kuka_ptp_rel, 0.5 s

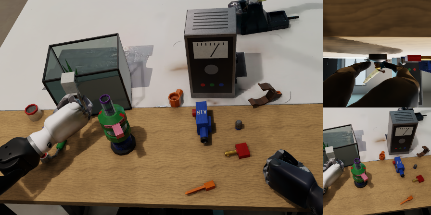R joints -17 -54 43 6 -120 9 -31, 432 -279 19, 86 9 -50, -11 99 0, 24, tips -19 77 180, -21 127 189, -26 87 129, -44 91 126, -64 96 121. L joints -23 41 -38 3 139 11 9, 511 230 90, 95 28 -15, 28 -96 0, 30, tips 10 94 158, 9 155 163, 19 114 109, 37 109 105, 54 114 103. Camera 12 -189 710, 60 23 -76, 19 -97 -14

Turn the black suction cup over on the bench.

R: PTP_REL {A1 -0.11, A2 -0.04, A3 -0.15, A4 -0.01, A5 0.25, A6 -0.52, A7 -0.10}
R: GRIP(0.0)
R: SET_thumb({thumb_x -0.1, thumb_y 3.5, thumb_z -0.9})
R: SET_index({index_x -0.2, index_y -7.6, index_z -2.2})
L: GRIP(0.0)
